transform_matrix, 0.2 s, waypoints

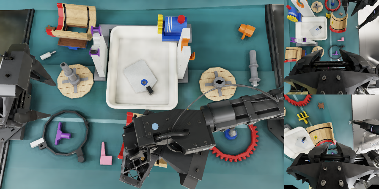R -135 9 188, -9 2 -100, -94 32 9, 26. L -23 221 252, -1 -57 -82, -100 2 0, 67. Camera -176 0 785, 30 2 -95, 3 -100 -1
right matrix: -0.318 -0.944 -0.088 -0.135 -0.948 0.318 0.015 0.009 0.014 0.088 -0.996 0.188; gripper: 0.026
left matrix: -0.014 -1.000 -0.009 -0.023 -0.819 0.017 -0.574 0.221 0.574 0.000 -0.819 0.252; gripper: 0.067

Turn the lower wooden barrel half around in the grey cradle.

right matrix: -0.173 -0.985 0.001 -0.150 -0.985 0.173 -0.008 0.011 0.008 -0.003 -1.000 0.155
left matrix: -0.013 -1.000 -0.009 -0.023 -0.819 0.016 -0.574 0.221 0.574 0.000 -0.819 0.252; gripper: 0.068
